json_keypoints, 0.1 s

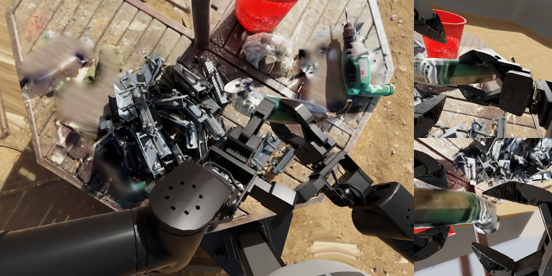R 390 -98 238, 89 39 -23, 31 -16 94, 66. L 373 -55 274, 42 -71 -57, -58 27 -77, 92. Camera 343 116 752, 3 -4 -100, -24 -97 3
{"right": {"points": [283.3, -144.2, 265.7, 376.7, -90.9, 197.2, 403.8, -104.4, 277.9]}, "left": {"points": [322.7, 30.1, 341.9, 340.1, -39.9, 230.8, 405.8, -70.0, 316.9]}}

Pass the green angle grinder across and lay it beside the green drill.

{"right": {"points": [283.3, -144.2, 265.8, 383.1, -94.1, 216.3, 397.5, -101.2, 259.0]}, "left": {"points": [317.2, 40.9, 332.5, 332.3, -24.4, 218.3, 401.1, -56.5, 300.9]}}
